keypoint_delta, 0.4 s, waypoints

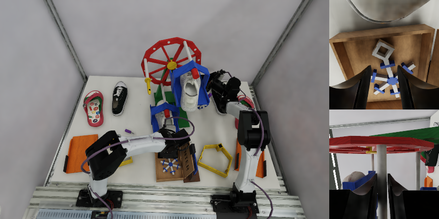R 184 680 671, -78 -12 62, -17 98 -3, 14. L 39 897 334, 2 94 34, 100 -2 -1, 41. Camera 931, 2 82 57, 100 -3 0

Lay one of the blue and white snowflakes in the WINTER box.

R500500500498514500502486500 L467495463489503496498499497
